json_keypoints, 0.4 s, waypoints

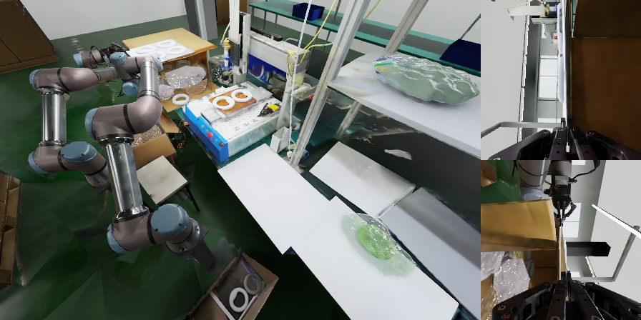R 599 504 359, 76 65 0, 1 0 100, 3. L 700 783 350, 91 -42 0, 0 0 -100, 3. Camera -55 -642 864, 52 33 -79, 53 -85 0
{"right": {"points": [507.9, 425.2, 359.8, 598.6, 503.8, 347.9, 598.7, 503.7, 370.9]}, "left": {"points": [591.3, 832.7, 350.1, 700.5, 782.9, 338.7, 700.5, 782.9, 361.7]}}

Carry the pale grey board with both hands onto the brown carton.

{"right": {"points": [507.1, 424.7, 355.8, 597.7, 503.1, 323.5, 598.3, 503.0, 386.5]}, "left": {"points": [590.4, 831.8, 347.6, 699.7, 782.1, 316.3, 699.6, 782.1, 379.0]}}
